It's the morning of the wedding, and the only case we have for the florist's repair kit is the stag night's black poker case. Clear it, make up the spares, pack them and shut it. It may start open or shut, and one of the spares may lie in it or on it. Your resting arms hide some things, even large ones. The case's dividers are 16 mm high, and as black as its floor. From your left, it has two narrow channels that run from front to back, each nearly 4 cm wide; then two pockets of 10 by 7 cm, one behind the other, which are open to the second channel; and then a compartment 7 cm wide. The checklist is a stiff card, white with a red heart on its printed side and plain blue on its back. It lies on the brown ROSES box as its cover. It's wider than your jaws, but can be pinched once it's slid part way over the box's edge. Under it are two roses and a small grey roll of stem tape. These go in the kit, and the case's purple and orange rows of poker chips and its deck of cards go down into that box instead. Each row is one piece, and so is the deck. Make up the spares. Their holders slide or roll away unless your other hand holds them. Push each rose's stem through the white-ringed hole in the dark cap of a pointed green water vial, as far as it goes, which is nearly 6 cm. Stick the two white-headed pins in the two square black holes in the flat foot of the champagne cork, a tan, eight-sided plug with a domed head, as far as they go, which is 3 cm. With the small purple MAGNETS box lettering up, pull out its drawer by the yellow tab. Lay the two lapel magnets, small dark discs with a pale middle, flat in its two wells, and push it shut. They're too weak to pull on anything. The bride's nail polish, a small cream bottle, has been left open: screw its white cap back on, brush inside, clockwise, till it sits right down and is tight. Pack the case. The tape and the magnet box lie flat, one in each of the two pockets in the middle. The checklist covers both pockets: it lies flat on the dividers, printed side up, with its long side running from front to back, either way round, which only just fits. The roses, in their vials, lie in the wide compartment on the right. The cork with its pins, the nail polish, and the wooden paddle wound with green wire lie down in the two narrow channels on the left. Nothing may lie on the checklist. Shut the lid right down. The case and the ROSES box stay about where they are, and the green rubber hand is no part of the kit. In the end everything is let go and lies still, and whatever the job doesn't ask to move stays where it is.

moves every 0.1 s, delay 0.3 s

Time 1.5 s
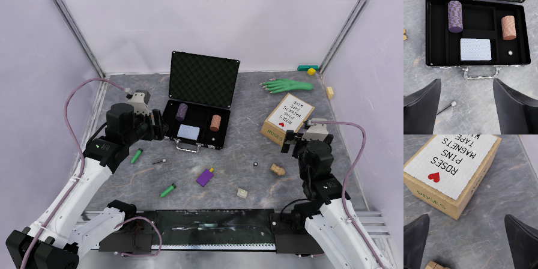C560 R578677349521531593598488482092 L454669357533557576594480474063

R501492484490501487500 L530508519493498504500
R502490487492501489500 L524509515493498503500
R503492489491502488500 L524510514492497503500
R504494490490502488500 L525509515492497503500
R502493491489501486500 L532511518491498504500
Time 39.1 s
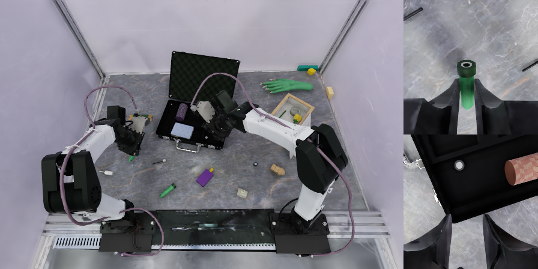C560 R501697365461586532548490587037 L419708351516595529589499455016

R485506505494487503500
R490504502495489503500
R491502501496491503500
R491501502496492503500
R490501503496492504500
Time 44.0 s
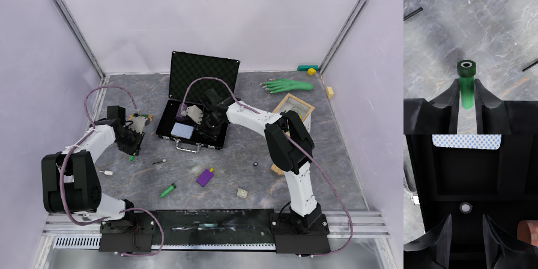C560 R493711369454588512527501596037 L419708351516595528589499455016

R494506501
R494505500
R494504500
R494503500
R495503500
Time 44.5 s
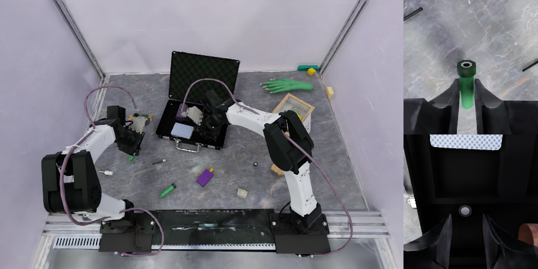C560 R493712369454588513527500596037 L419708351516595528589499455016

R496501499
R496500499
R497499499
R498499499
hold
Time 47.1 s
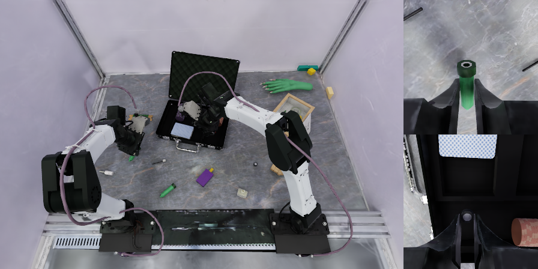C560 R491704369454588510526503597015 L419708351516595528589499455016

R550485490504490502490
R548487488504489502490
R547489486504488502490
R533489490504490502490
R534494489503489501490
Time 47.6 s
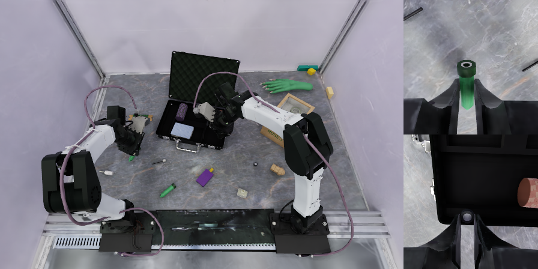C560 R508702364453588506521504598015 L419708351516595528589499455016

R535500488503489501490
R542505484502488501490
R543510484502489501490
R537510488503489502490
R528511489504490502490
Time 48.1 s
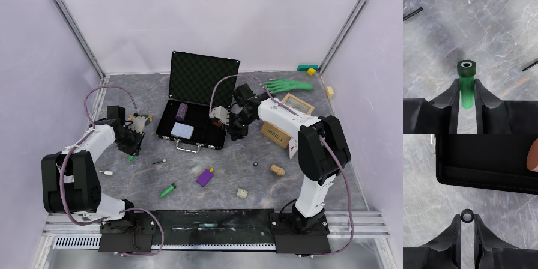C560 R522703361453588502512504599015 L419708351516595528589499455016

R521509491504490502490
R513503495505492503490
R508501499506494503490
R505502500505495503490
R505504499505496502490
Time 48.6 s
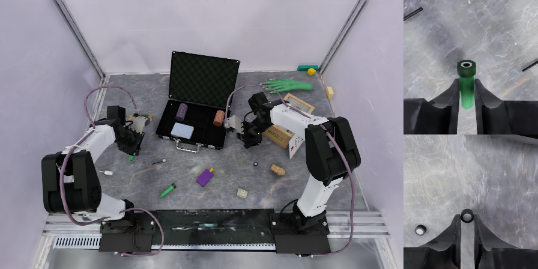C560 R533710356453588497505506600015 L419708351516595528589499455016

R505503499504497502490
R506505499503497502490
R506504499503497502490
R505505499502498502490
R504507497
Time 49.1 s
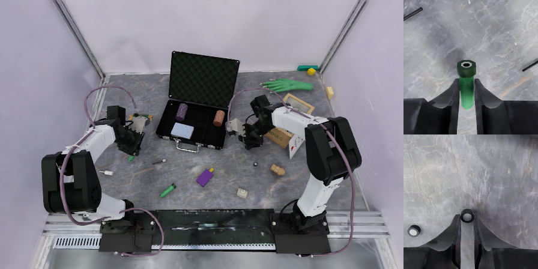C560 R534713356452588498502504600015 L419708351516595528589499455016

R503506497
R503505496
R503504496
R504504495
R504503495
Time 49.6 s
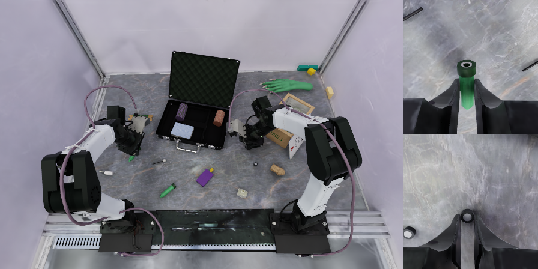C560 R534714357451587499502502600015 L419708351516595528589499455016

R504503495
R503503495
R502501497
hold
hold
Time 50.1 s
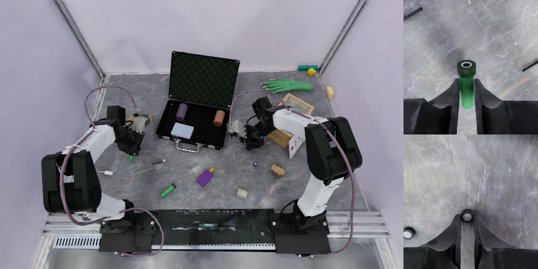C560 R535715356451587499501502600015 L419708351516595528589499455016

hold
hold
R500499500501500500518
R500499500501500500518
R500499500501500500516
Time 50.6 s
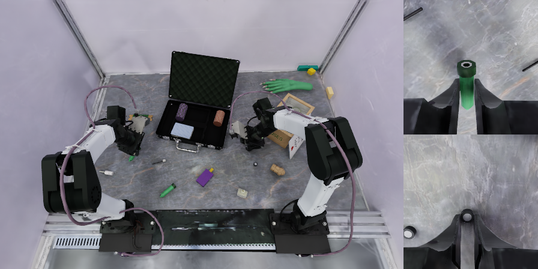C560 R535715356451587498500502600015 L419708351516595528589499455016

R501499502
R501499502
R501499502
R501499502
R501491502
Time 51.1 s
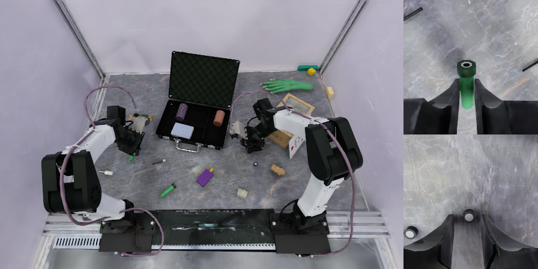C560 R535715356450587498500503600032 L419708351516595528589499455016

R501483502
R505469505500506499500
R509457508500511499500
R516451515500519499500
R521452517499525499500
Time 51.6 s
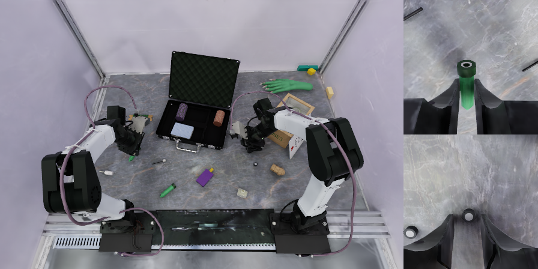C560 R535713355450587498500502600032 L419708351516595528589499455016

R524457515497529498500
R524460513496531498500
R524461513496532499500
R524459515497532499500
R525459516497533499500
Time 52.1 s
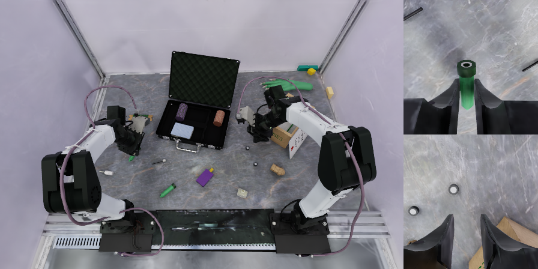C560 R542698362451586513524499597032 L419708351516595528589499455016

R525460517497533499500
R525469515497533500523
R526476515497533500523
R526484515498533500517
R526487517499533500500
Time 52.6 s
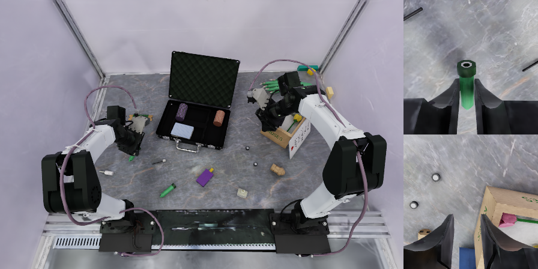C560 R550685369459587528556500583038 L419708351516595528589499455016

R525489520500534499500
R526489524502534499500
R526488528503534499500
R527490529504534499500
R527492530503534500500
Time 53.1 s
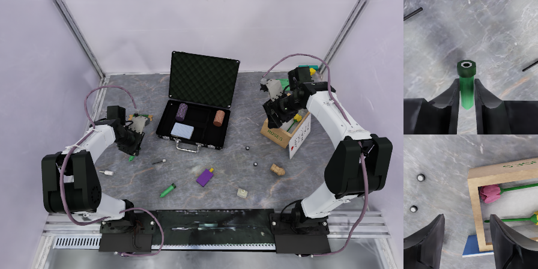C560 R560684372471589536581503558054 L419708351516595528589499455016

R527496530502534500500
R528498530502535500500
R528498529502535499500
R527498528502535499500
R527498528503535499500
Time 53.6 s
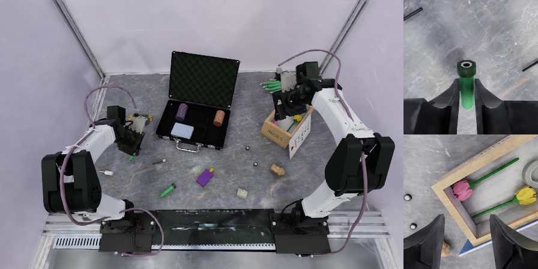C560 R569682378487588545597501526054 L419708351516595528589499455016

R527501527503535499500
R527503526503535498500
R527503526503535498500
R527503526503535498500
R528503525503535498500
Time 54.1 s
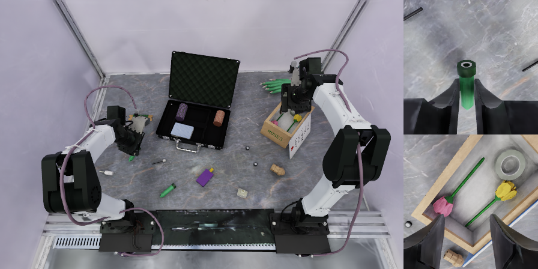C560 R577684384503589546600501491054 L419708351516595528589499455016

R528504523503534498500
R522503517502527498500
R520503513501525498500
R518502511500522498500
R518501511501521497500
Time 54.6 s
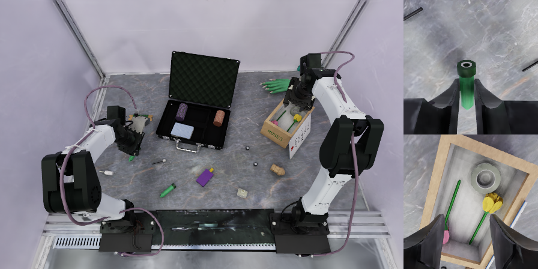C560 R584686391519588544591501458054 L419708351516595528589499455016

R518503510500520497500
R515503507500516497500
R514502508500515497500
R514502507500515497500
R515502508500516497500
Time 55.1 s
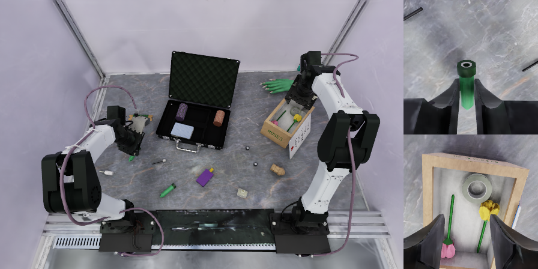C560 R588687394526588540582501442054 L419708351516595528589499455016

R514502507500514497500
R512502505500511497500
R510501504500508497500
R509500504500507496500
R509500504500506496500
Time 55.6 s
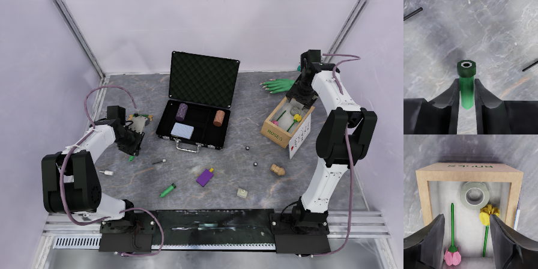C560 R590688395530588536575502434054 L419708351516595528589499455016

R509500505500506496500
R507500504500505497500
R505501502499503498500
R503500500
hold
